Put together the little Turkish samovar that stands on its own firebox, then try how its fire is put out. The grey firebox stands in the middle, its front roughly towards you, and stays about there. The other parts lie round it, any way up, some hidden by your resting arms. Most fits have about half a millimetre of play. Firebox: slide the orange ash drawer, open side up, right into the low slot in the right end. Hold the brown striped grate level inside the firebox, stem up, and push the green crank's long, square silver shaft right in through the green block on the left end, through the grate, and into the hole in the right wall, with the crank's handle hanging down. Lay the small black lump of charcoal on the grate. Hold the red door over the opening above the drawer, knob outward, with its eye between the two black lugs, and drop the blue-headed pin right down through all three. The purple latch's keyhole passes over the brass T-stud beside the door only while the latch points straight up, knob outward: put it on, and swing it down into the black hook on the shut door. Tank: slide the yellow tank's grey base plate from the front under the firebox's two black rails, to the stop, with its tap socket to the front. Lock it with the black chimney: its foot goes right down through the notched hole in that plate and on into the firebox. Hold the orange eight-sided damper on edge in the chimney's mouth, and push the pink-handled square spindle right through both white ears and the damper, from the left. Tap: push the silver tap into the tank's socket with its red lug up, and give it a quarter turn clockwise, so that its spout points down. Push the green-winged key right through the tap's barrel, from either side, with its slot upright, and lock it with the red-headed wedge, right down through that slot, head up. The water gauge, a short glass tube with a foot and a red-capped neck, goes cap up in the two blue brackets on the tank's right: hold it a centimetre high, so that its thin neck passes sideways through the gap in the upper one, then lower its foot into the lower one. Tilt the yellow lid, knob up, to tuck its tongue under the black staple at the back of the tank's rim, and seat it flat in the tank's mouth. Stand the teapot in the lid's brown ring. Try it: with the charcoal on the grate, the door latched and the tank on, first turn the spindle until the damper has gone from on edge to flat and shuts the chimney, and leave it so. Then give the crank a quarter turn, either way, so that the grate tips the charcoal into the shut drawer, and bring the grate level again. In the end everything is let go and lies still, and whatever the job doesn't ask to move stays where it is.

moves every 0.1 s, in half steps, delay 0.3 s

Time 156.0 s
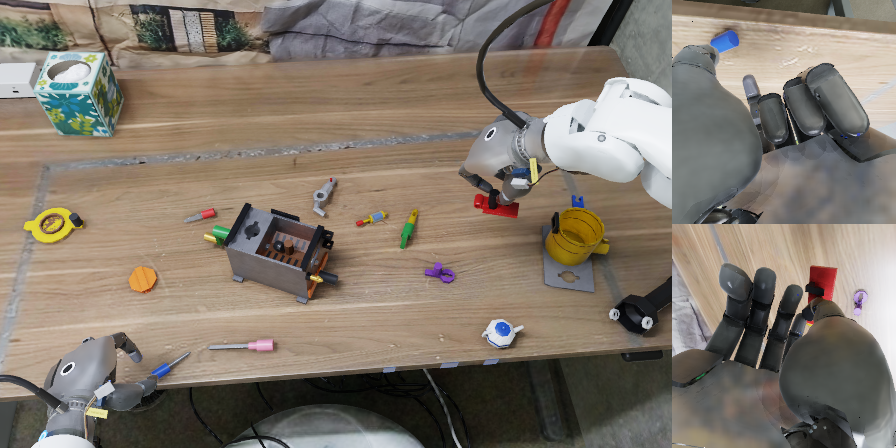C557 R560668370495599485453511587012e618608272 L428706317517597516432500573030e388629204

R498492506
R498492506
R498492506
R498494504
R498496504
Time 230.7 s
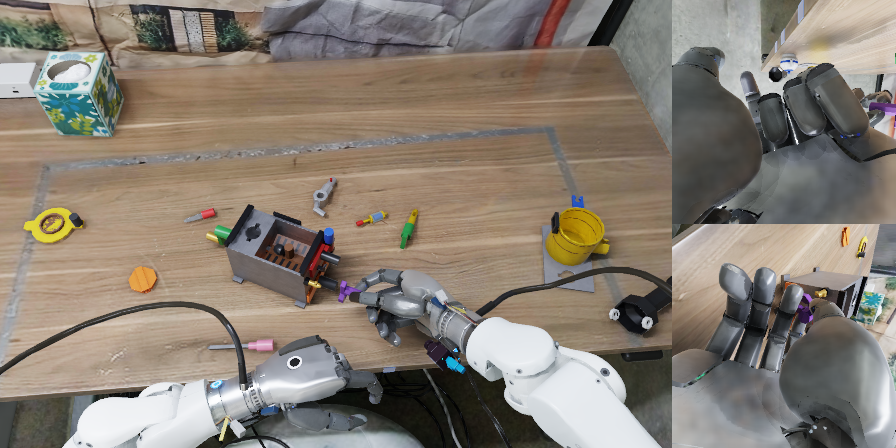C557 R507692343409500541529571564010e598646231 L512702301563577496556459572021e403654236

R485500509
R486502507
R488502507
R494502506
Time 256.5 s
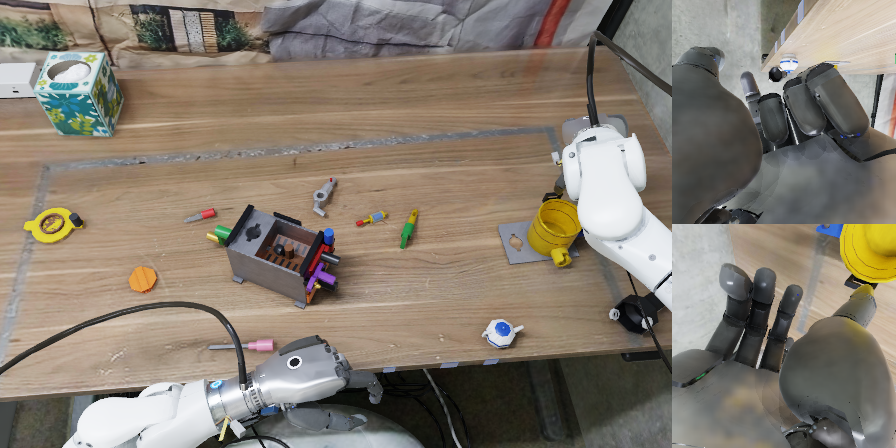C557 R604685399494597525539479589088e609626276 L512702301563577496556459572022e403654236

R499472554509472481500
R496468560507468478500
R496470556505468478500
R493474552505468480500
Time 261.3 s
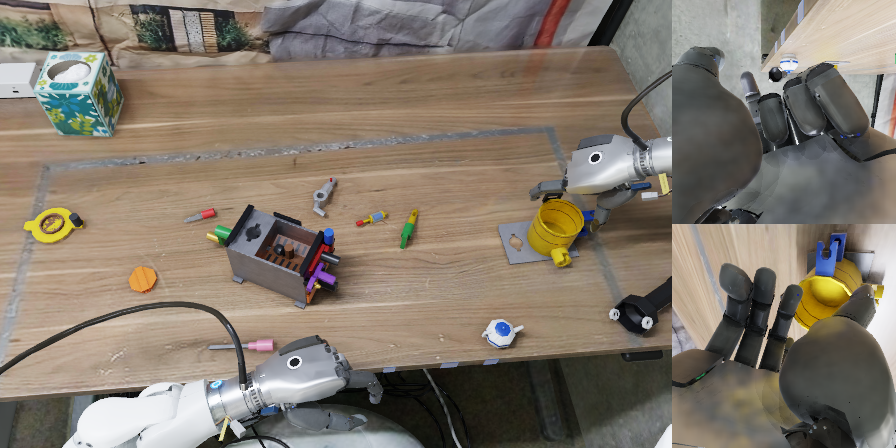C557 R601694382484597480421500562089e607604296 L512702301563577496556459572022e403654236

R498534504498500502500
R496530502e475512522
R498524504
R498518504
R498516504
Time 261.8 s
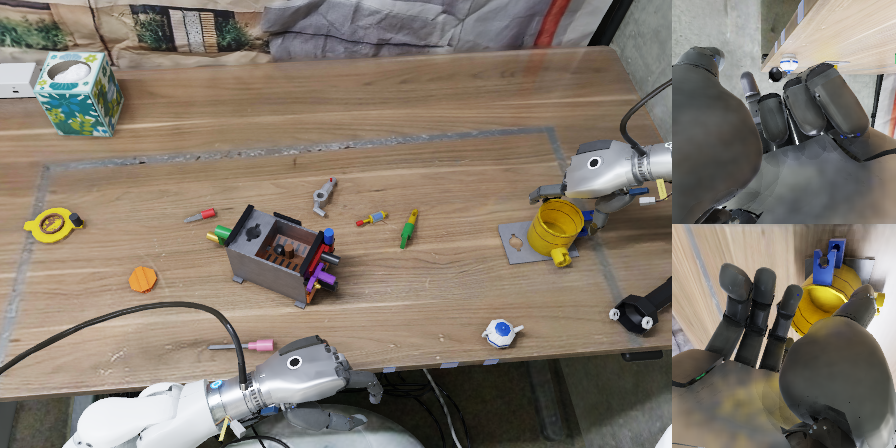C557 R601699382483596480421499562089e604605299 L512702301563577496556459572022e403654236

R496516502
R496514502
R496514502
R498512500500500500460
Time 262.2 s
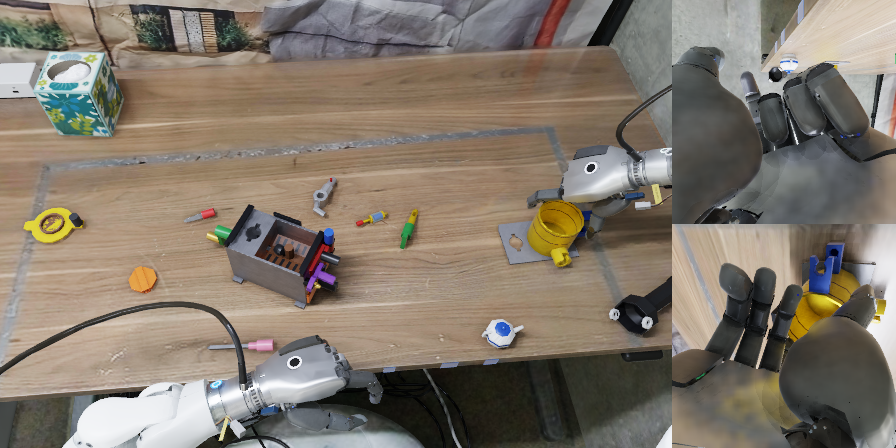C557 R602702383483596480421499562089e601606301 L512702301563577496556459572022e403654236

R496506500500500500460
R498504500500500500460e494500506
R498504500498500500460e492500507
R498504498498498500460
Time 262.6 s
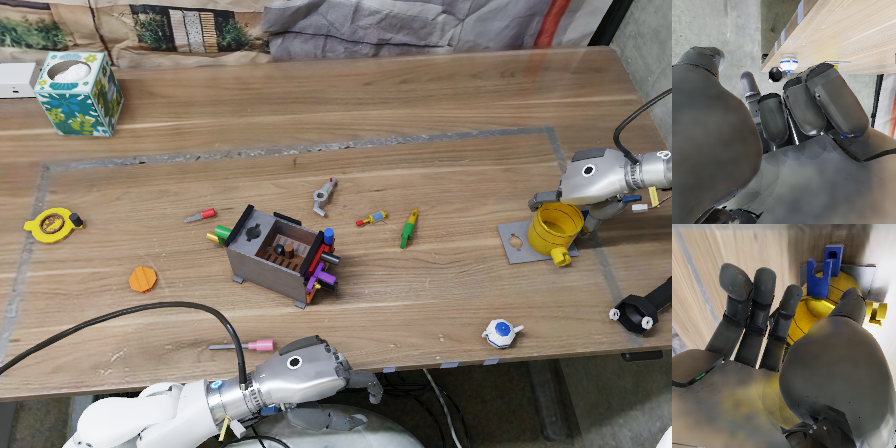C557 R601704383483596480422499562073e599607303 L512702301563577496556459572022e403654236

R498504500
hold
Re504500494
Re506500492
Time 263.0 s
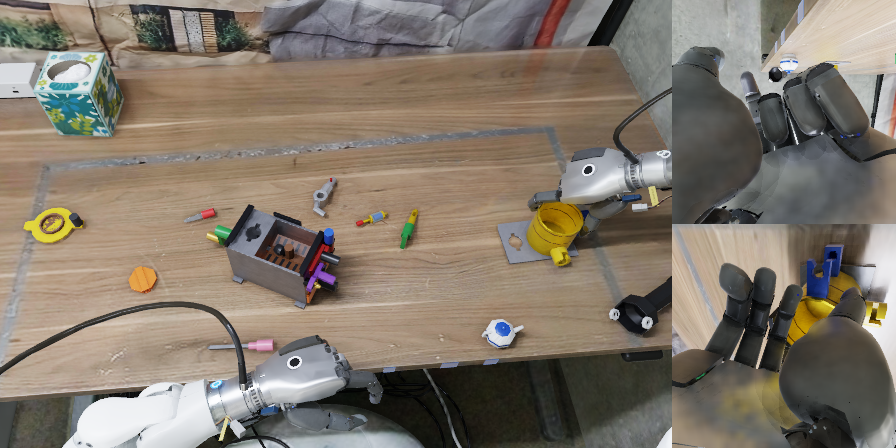C557 R601704383483596480421499562073e598607304 L512702301563577496556459572022e403654236

Re508500493
Re508500493
Re508500493
Re508502493
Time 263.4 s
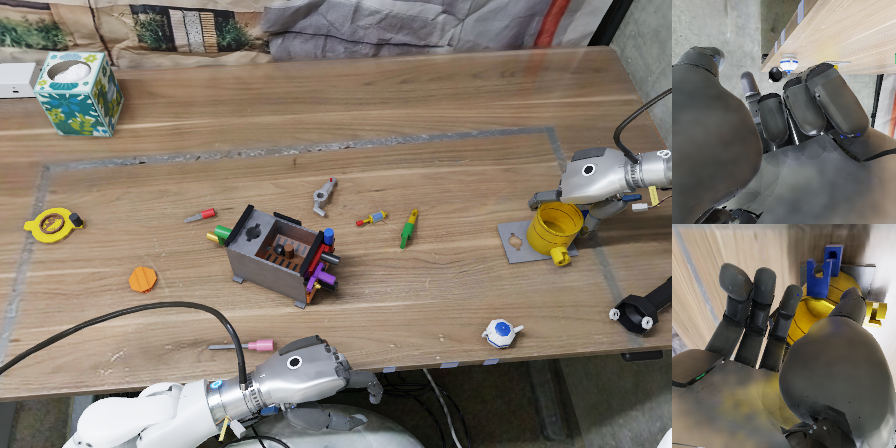C557 R601704383483596479422499562073e597607304 L512702301563577496556459572022e403654236

Re508502493
Re508500493
R498502498e511500491
R498502498e511500491
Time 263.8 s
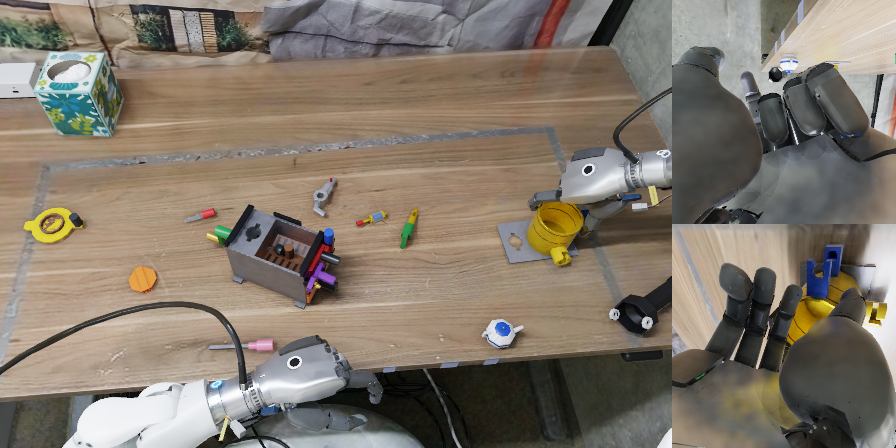C557 R602704384483596480421499562073e597607304 L512702301563577496556459572022e403654236

R498502498e511500491
R498502498e511500491
R498502498e511500491
R498478498e531488478
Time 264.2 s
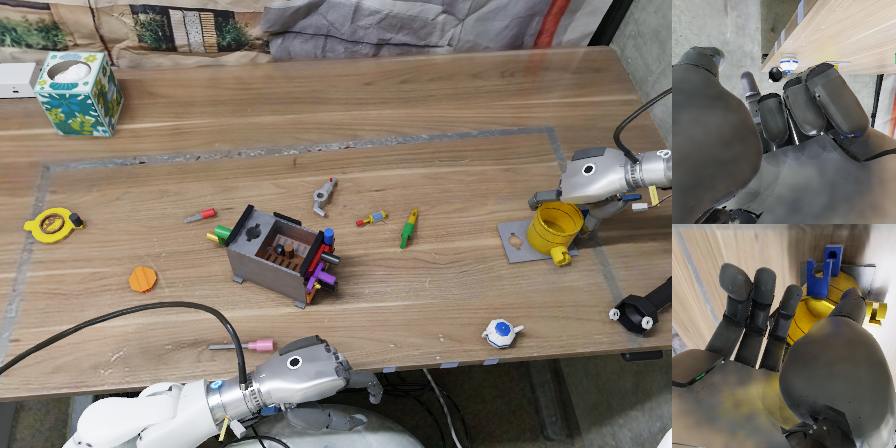C557 R602704384483596480421499562073e598607304 L512702301563577496556459572022e403654236

R498456498e546476467
R480452493503498490490e572474432
R460460494503496478490
R437460478504492474490
R432458474503492476490
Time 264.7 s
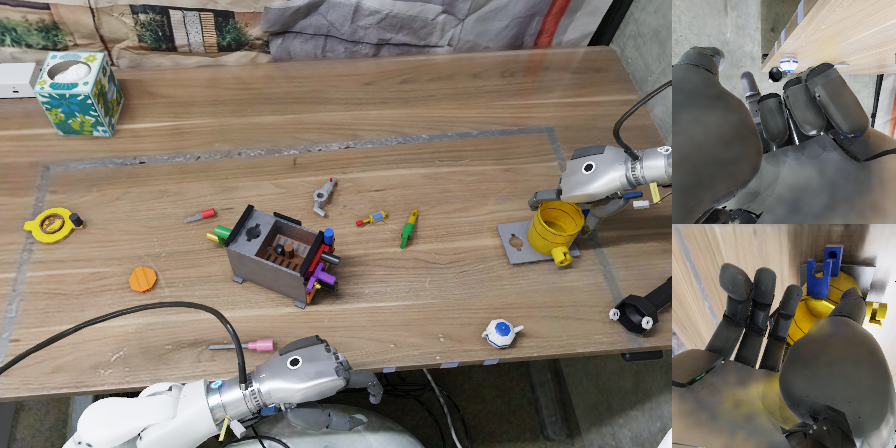C557 R601700383486597479422502563073e603605299 L512702301563577496556459572022e403654236

R437458476505494478490
R430444474505496478490
R418430469505498480490
R410422468507498484490
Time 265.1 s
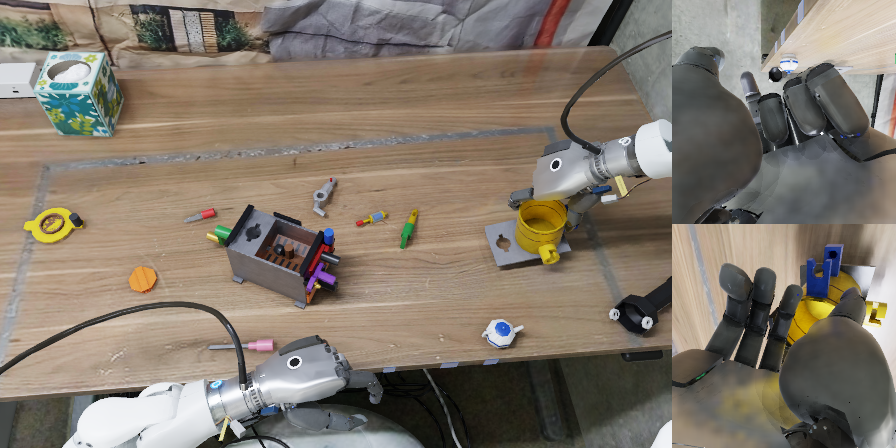C557 R588693378503598479422516560073e614601286 L512702301563577496556459572022e403654236

R412420468507498486490
R414418469507500488490
R414414473509502491490
R411416474510504495490e500500500
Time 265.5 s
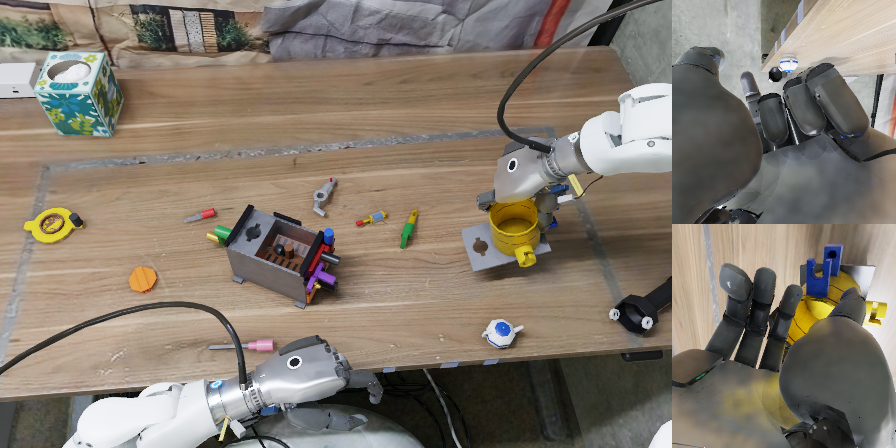C557 R571681370515597480425524561073e617598281 L512702301563577496556459572022e403654236

R411418474510506497490e493508510
R404424472508506501490
R400428468508506502490
R411440476508506502490
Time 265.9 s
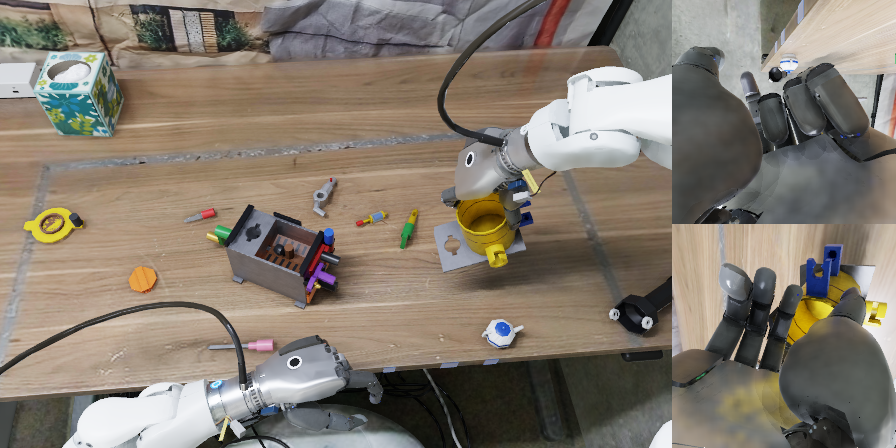C557 R555667363519596482429526566073e617597281 L512702301563577496556459572022e403654236

R423448483508504504490
R429454486508504504490
R452464493506504502490
R448468493506504504490
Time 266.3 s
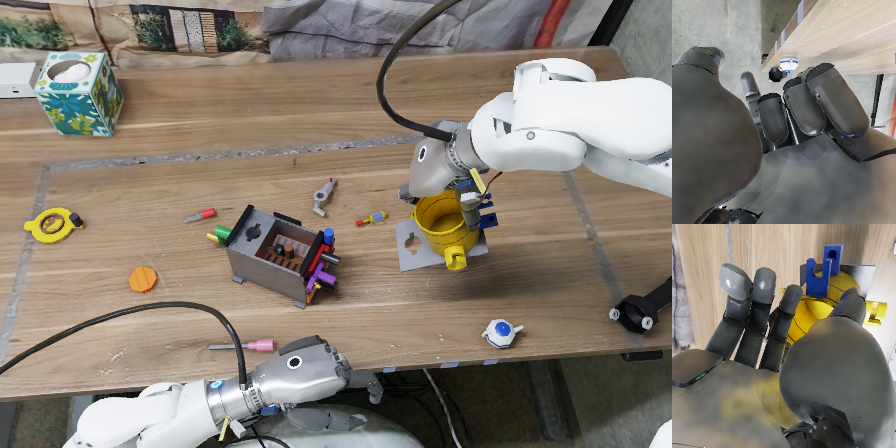C557 R538657356518597483433524570073e614599286 L512702301563577496556459572022e403654236

R440468490506508506490e480494533
R425468481505508508490e473490540
R452474491506504504490
R448482491506504506490
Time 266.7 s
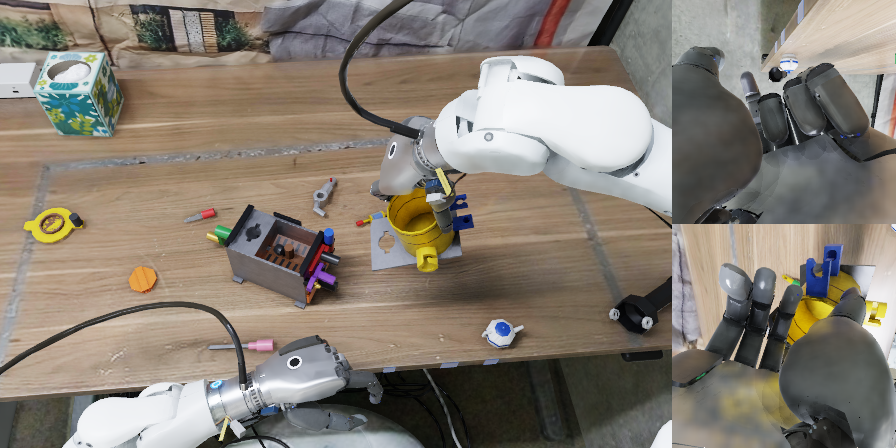C557 R528652353514598484436521574073e610600292 L512702301563577496556459572022e403654236

R438484490505512508490
R421486481505510510490e465460550
R448486491506504506490
R450494493505506508490
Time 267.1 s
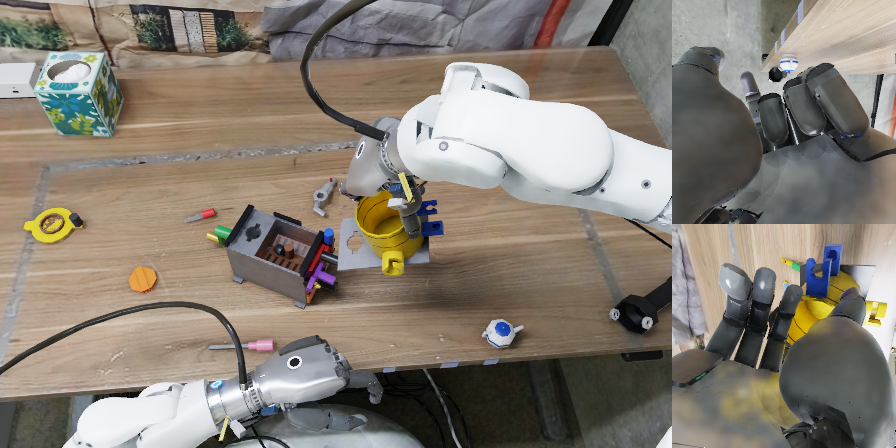C557 R517650349508598484440518578073e606599299 L512702301563577496556459572022e403654236

R438504494505514512490
R423512483503512512490e445480549
R449506489501506508490e462470534
R454512495503506508490
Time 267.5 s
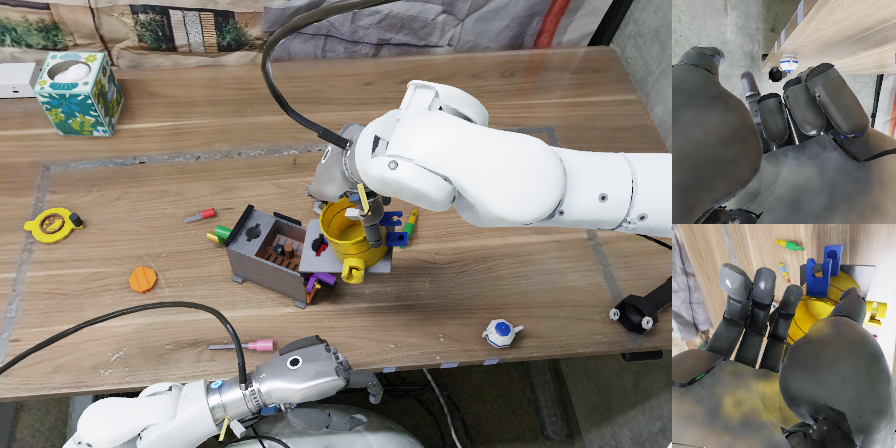C557 R506650347501599486446512583073e599595306 L512702301563577496556459572022e403654236

R446522501505512512490
R434538492503514514490
R456530491499508510490e458492525
R462536494499508510490e463490522
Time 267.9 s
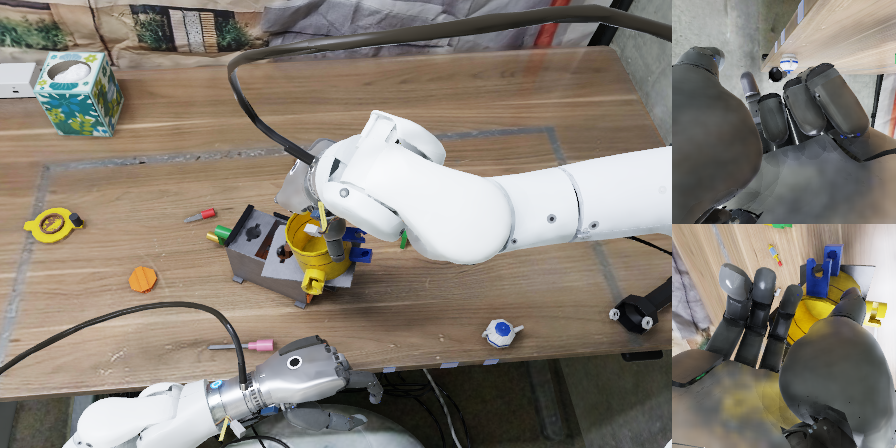C557 R495653345493599488451507587073e591594312 L512702301563577496556459572022e403654236

R457534509505512512490
R450544503503512512490
R464538498501508510490
R472532500501506508490e467500512
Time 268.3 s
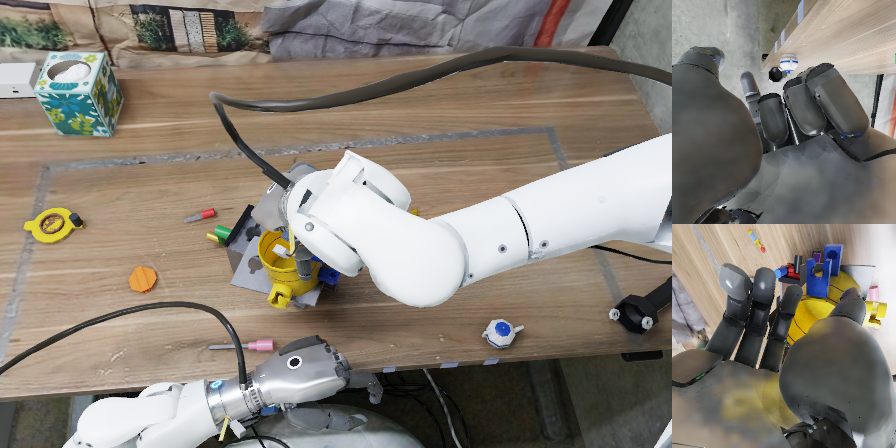C557 R487661343483598488458504591073e582597317 L512702301563577496556459572022e403654236

R476528506502506506490e469492512
R477520513506504504490
R479514513506502504490
R483514509
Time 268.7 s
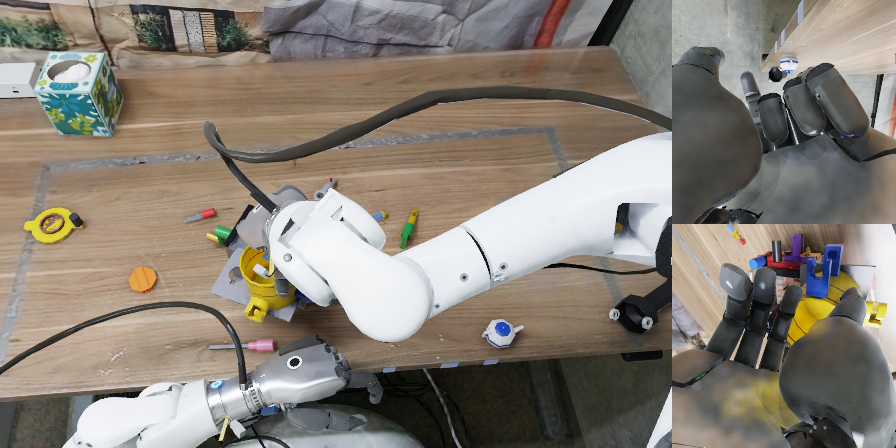C557 R481670341478597488463504593073e576601319 L512702301563577496556459572022e403654236

R485510509502502504490
R485506511
R485504509e486500503
R485502509504502504490e486498505
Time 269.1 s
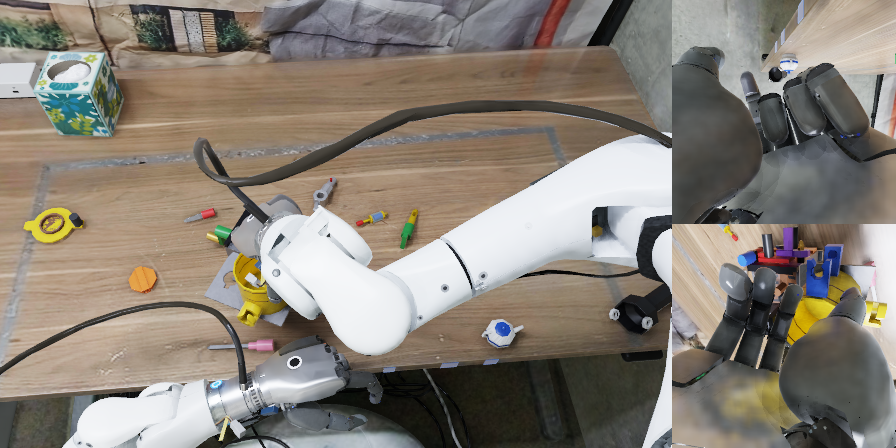C557 R479674342477597489464502593073e572602319 L512702301563577496556459572022e403654236

R485502511504502504490
R489498513
R493494512
R493490512
